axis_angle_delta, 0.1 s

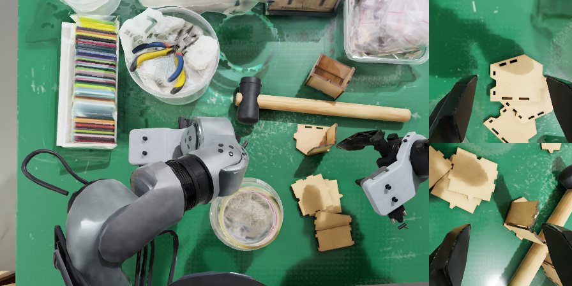R 239 -195 78, 5 57 -82, 78 49 39, 61. L 259 64 34, 2 29 -96, 100 -3 2, 63. Camera 162 12 742, 16 0 -99, -2 -100 0

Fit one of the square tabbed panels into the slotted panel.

right position: -1.7 1.2 -0.4; rotation: -0.47 -0.40 0.79 21.5; gripper: 6.2
left position: 0.4 0.2 0.2; rotation: -0.32 -0.56 0.76 1.4; gripper: 6.4
